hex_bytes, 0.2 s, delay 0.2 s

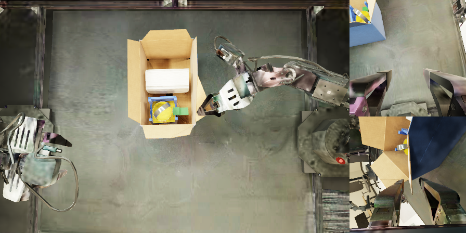R 64 658 84, -70 67 -23, 59 73 35, 28. L -245 589 -30, 47 88 -8, -18 1 -98, 49. Camera 848, -1 99 10, 100 1 0

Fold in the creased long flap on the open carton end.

7FF7F78048017F7807FE0800800800800800800097
